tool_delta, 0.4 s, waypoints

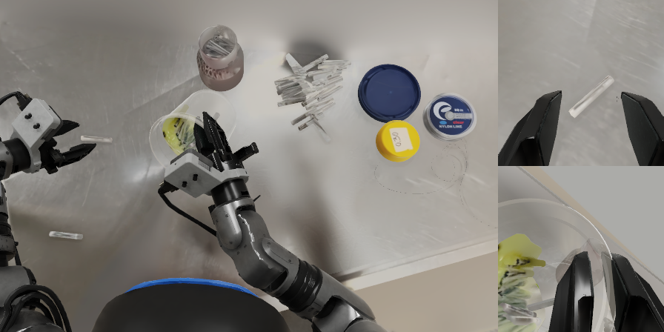R -65 557 219, -35 5 94, 74 -60 31, 10. L -283 659 232, 56 67 50, 67 -1 -74, 45. Camera 700, 0 96 26, 100 0 0

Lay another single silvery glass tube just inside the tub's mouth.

R500500500500500500490 L484498529500500500501
